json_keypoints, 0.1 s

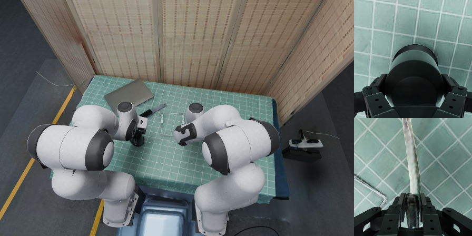R 368 -111 68, 0 0 -100, -79 -62 0, 18. L 337 219 81, 1 0 -100, -100 -1 -1, 67. Camera -137 -45 1171, 49 2 -87, 8 -100 2
{"right": {"points": [368.1, -110.9, 187.9, 382.6, -99.6, 67.8, 352.8, -123.0, 68.0]}, "left": {"points": [335.9, 219.1, 201.3, 293.0, 218.9, 81.0, 380.3, 219.9, 81.6]}}

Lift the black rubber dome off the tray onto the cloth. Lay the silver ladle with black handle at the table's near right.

{"right": {"points": [366.9, -111.5, 191.8, 374.1, -105.4, 71.8, 358.0, -118.0, 71.9]}, "left": {"points": [334.4, 218.2, 207.4, 311.0, 218.0, 87.3, 358.7, 218.5, 87.5]}}
